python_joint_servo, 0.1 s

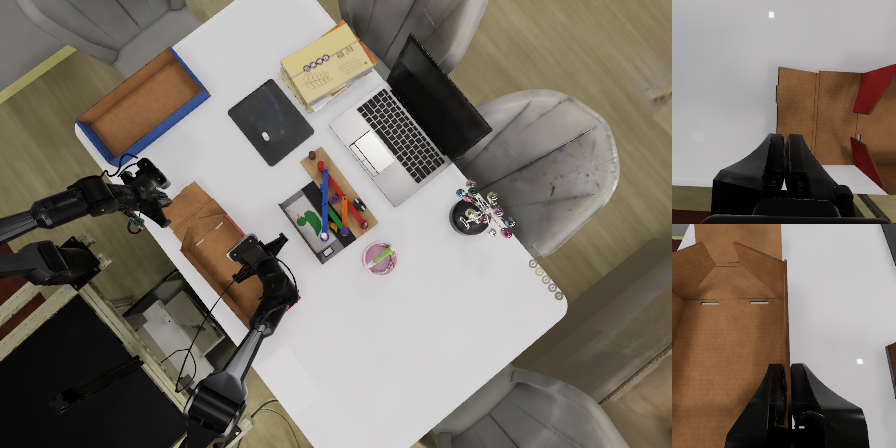R joints 22 127 -93 51 52 -94, 388 23 41, -5 67 -74, 100 4 -3, 3. L joints -9 91 -56 0 49 -13, 296 245 86, 23 -4 -97, 2 -100 5, 0. Camera 533 -142 1063, 6 7 -100, 77 -64 0
right.servo_j([0.377, 2.217, -1.629, 0.887, 0.902, -1.646])
right.gripper.move(0.003)
left.servo_j([-0.164, 1.587, -0.974, 0.003, 0.858, -0.228])
left.gripper.move(0.000)

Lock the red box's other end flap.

right.servo_j([0.380, 2.217, -1.630, 0.884, 0.910, -1.645])
right.gripper.move(0.000)
left.servo_j([-0.014, 1.601, -0.939, -0.132, 0.838, 0.005])
